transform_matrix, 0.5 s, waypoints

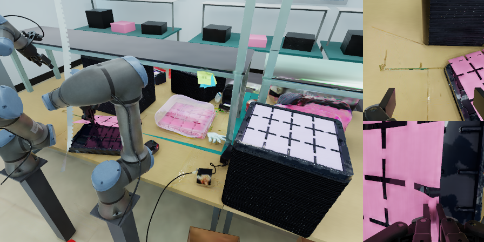R 322 62 173, 13 4 -99, -95 -29 -14, 9. L 376 360 437, 50 0 -86, -1 -100 -1, 87. Camera -401 -793 877, 75 31 -58, 38 -93 0
right matrix: 0.292 -0.947 0.132 0.322 -0.956 -0.289 0.041 0.062 0.000 -0.138 -0.990 0.173; gripper: 0.009
left matrix: 0.864 -0.010 0.504 0.376 -0.014 -1.000 0.005 0.360 0.503 -0.011 -0.864 0.437; gripper: 0.087

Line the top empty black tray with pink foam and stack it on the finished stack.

right matrix: 0.291 -0.952 0.092 0.269 -0.957 -0.289 0.033 0.046 -0.005 -0.097 -0.995 0.074; gripper: 0.000
